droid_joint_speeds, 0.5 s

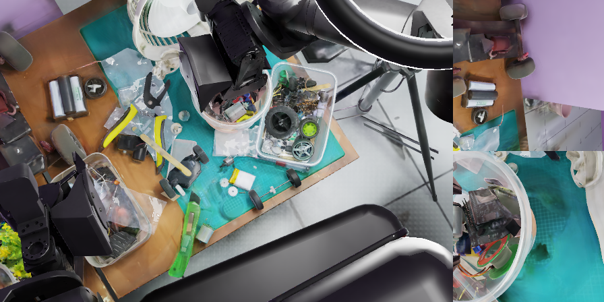R joints -51 -21 76 -53 -142 51 -64, 422 -107 90, -18 9 -98, -14 -99 -7, 57. L joints 14 13 -2 -123 11 55 -3, 465 213 180, 80 -16 -59, -19 -98 0, 105. Camera 168 58 1246, 16 -9 -98, -51 -86 0

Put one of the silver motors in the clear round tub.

[0.05, -0.17, -0.11, -0.36, -0.14, -0.25, -0.21, 0.47, 0.00, 0.00, 0.00, 0.00, 0.00, 0.00, 0.00, 0.00]
